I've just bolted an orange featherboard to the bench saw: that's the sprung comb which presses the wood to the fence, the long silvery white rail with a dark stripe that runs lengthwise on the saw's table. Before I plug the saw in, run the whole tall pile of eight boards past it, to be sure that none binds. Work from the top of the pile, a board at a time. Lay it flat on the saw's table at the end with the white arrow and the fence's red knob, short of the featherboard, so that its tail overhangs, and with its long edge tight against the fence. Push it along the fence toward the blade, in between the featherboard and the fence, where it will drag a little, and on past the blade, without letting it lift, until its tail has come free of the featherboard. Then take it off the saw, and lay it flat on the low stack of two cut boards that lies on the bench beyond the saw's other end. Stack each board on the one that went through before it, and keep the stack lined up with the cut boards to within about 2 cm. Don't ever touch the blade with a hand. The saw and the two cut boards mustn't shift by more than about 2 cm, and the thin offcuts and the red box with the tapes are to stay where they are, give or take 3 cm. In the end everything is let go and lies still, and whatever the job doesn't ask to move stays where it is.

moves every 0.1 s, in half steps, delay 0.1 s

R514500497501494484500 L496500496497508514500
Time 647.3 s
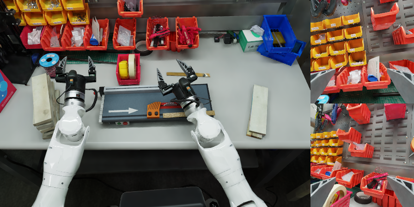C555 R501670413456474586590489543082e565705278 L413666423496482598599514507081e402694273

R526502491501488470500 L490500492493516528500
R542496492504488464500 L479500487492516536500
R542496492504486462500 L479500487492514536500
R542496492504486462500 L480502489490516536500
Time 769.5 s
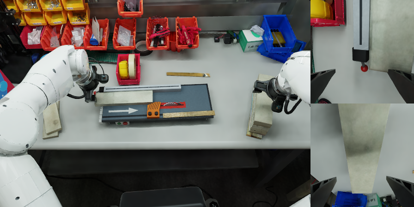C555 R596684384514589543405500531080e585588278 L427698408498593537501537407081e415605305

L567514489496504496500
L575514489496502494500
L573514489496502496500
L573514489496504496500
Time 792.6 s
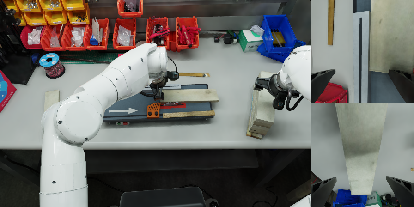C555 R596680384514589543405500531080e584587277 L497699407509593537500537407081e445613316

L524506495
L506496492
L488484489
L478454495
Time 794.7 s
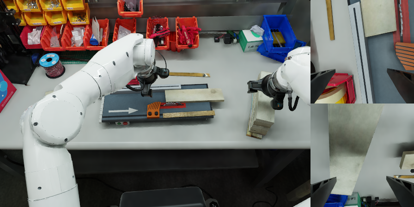C555 R587681386504589545400502504080e588590277 L481690405509593535484536408081e434606312

R461504510502472502500 L433498487501518512500
R464504508500474502500e500504510 L434498489502516510500
R464502508500474502500e493500514 L434500489500518510500e457496484
R468502509500472498500 L430500489499520512500
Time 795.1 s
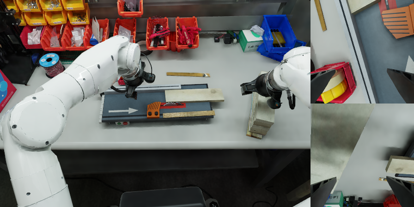C555 R579682388493589545402502481080e589592279 L466690402506594534467534412081e425603308

R470504509500476500500 L440500491502516508500
R465502510500476502500 L438500489502516510500
R463504510500472502500 L430498489501518512500
R468504509502476502500 L436498491502516510500
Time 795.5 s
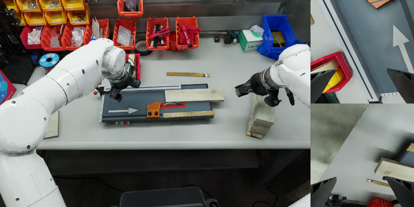C555 R573682389485589543407503463080e588593282 L453690400503594535453532418081e417602304

R468504509502476502500 L436500489502516510500
R464504508500472500500e487502523 L430502489502520510500
R468504509500476500500e485500523 L436500491500516510500e463506480
R468504509500476500500 L436502491500516510500
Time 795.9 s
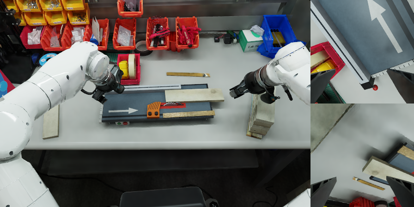C555 R566683391477589540416503446080e587594286 L440690398501594535440528425081e410602300

R465504510500472500500 L438504489502520508500
R467504511500474500500 L438504489502516508500
R468504509500474500500 L438504489502516510500
R466506508500472500500 L434506489501520512500
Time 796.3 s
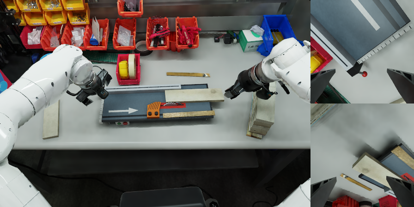C555 R559684392470589535428503430080e584595291 L428691396499593535429524434081e404603296

R469504511502476500500 L438508489500516510500
R467506511502476500500 L438508489500514508500
R464506508500472498500 L432508491502518510500
R468506509500474498500 L436510489502516508500
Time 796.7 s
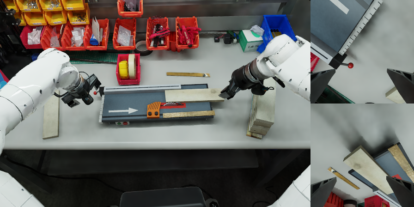C555 R553686394465589530441504419080e581597296 L416693394497593536420519443081e399605292

R468506509500474500500 L440512489502516508500e467520478
R466508508500472500500 L434512489502518510500
R468506509500476500500 L444514489500516508500
R468506509500476500500 L442516489500516508500
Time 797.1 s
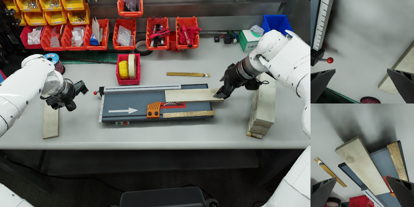C555 R546687395460589522459504409080e576601303 L402696392495593537411513456081e392608288

R465508510500472500500 L434516489502518510500
R467508511500474500500 L439516487500514508500
R467508511500476498500 L442514489500514508500
R470508509502476498500 L442514493502516508500
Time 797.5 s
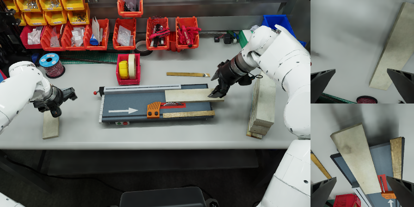C555 R540688397457589515475504403080e572605309 L391698391494592538406508466081e389611285

R472506507502478500500 L446518490500514506500
R482504505500484500500 L464514490500508504500
R482504505500486500500 L472510495500506504500
R482504505500486500500 L474508495500508504500
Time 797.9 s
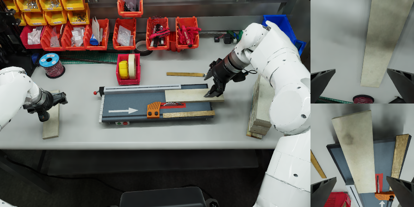C555 R536689398455589510489505401080e568610313 L383701389493592539404504474081e386614282

R484504505500488500500 L476508495500506504500
R488504505500492500500 L480508495
R490502504500492500500 L484506495500504502500
R490502502500492500500 L484506495500504502500e504490500
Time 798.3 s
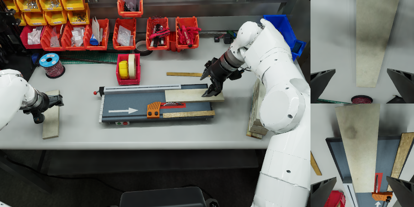C555 R533690398455589506496505400080e565613316 L379702389492591540403502477081e385615281

R488502501500492500500 L484506495500504502500e508486502
R488502501500492500500 L480500497500504506500
R492500504 L486500499
R496498502 L496498502
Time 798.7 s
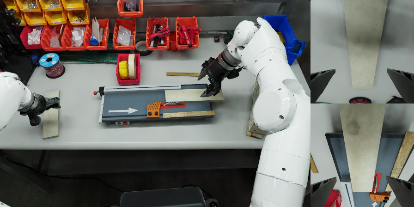C555 R532691399455589504501505400080e563616318 L376703388492591540402500479081e386614282

hold
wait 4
R490516500 L498516508500502500500
R484534499 L495534516
R480552497 L495552518500502500500
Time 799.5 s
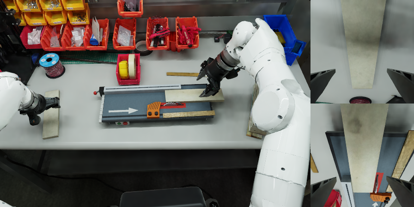C555 R530693399455589505501506400080e563617319 L375706390492591540402500480081e386615283

R480560495 L497558520
R490550496 L498550510
R498538496 L500536502
R504524500 L500520500e509498512
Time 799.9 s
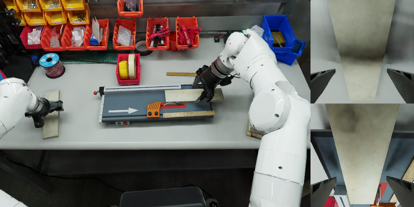C555 R527702399454589504501505400080e562619319 L375716392493591540402500481081e388618288

R504516498 L502512500e510494510
R504508500500500500460 L498504500498500502460
R504506500500500500460 L500500502500500500460
R504504500500500500460 L502500502500502500460
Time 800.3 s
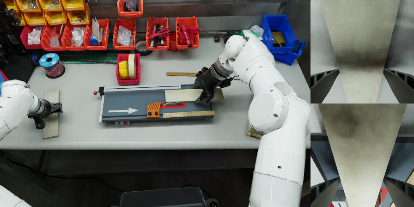C555 R527704398454589504501505400061e562620320 L375716392492591540402500481061e389617289

R504502500500500500460 L500500500500500500460
R504504500500500500460 L500500498500500500460
R504502500500500500460 L500500500500500498460
R502502500
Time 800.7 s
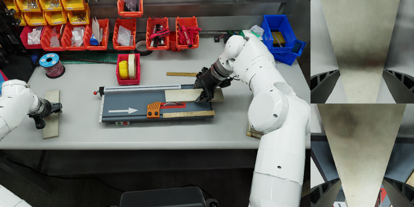C555 R527704398454589504502505400061e562620320 L375716392493591540402500482061e389617289

hold
R502484500 L500478500
R502466500 L500456500
R502436502 L500422504
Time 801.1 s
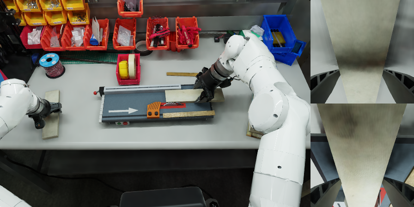C555 R528702398455589503501505400061e562619319 L375713392493592539402500482061e389616288

R500418504 L500406504
R496414506 L500404506
R492418506 L500408506
R492450504 L502444506e514472497
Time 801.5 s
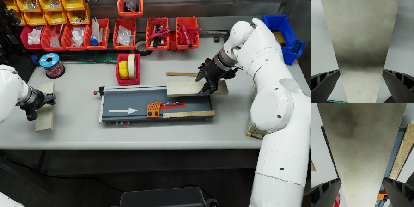C555 R528686398455589504501505400061e562615318 L375695391493592539402501482061e390610285

R492478504 L500476508e512482501
R494494500 L496496500
R494494500 L498496502
R494494500 L502496504
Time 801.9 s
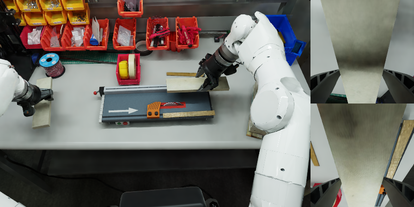C555 R528685398455589504501505400061e561614318 L375694392493592539402500482061e391608285

R494494500 L502496504
R496498500
hold
hold
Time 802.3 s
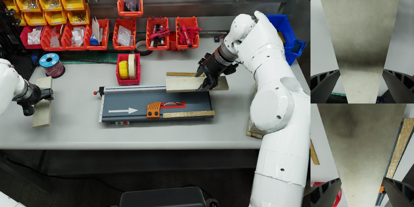C555 R528685398454589504501505400061e563612316 L375693392493591540402500482061e392607286

hold
R518496497500516500490 L526500499500486500490
R538494494498530500490 L550500498500470500490
R555490489498536500490 L568498495500468502490
R554490491500538500490 L568500493498466504490
R553488488500538502490 L570500493498464502490
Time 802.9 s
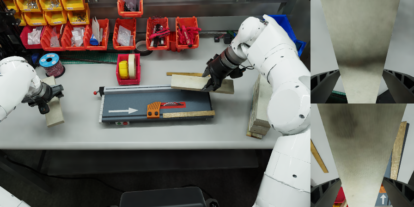C555 R537683397457589516474505404061e570604309 L388693392482591536411501454061e398602288

R553488488500536502490 L570500495500464502490
R553490488498536502490 L570500495500464502490
R551492490498538502490 L572502495498466502490
R552494490500538500490 L572502497498466502490
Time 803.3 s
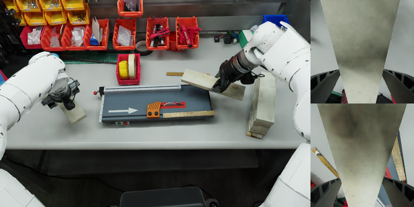C555 R546681396461589525451504413061e576598301 L401693391473591531425501433061e407598294

R553494488500536500490 L572502499498464502490
R551496488500536502490 L570502499500464500490
R553498488500538502490 L570502499500464500490
R553500488500538500490 L570502497500462502490
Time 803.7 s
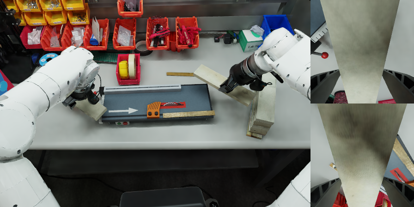C555 R556681394469589535429503429061e581595293 L415693390466591522447500415061e419598302

R551500488500536500490 L574502499500464502490
R549500488498536502490 L572502499500464500490
R551502488498536502490 L570502499500462500490
R552502490500536500490e525502469 L570506499500462500490
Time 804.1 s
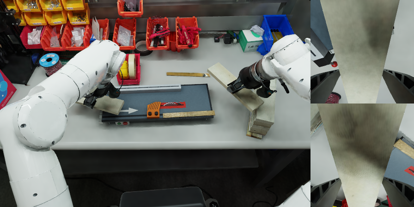C555 R566681393479589541413502451061e586593286 L429693389460591511473500404061e433602309

R553502488500536500490e519500471 L572510499500464500490
R549500490500536502490 L564526501500466500490
R551500490500536500490 L558540501500470500490
R553502488500536500490 L532550499498482500490
